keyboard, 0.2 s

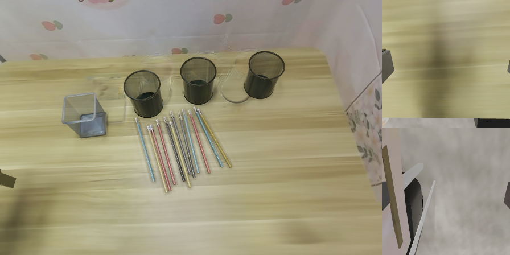R 536 496 92, -1 100 1, 100 1 2, 90. L -399 473 122, -1 100 4, 100 1 -3, 90. Camera 629, -2 90 44, 100 2 0

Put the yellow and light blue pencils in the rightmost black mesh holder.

R> x1 L> d3 w2 e1 x1
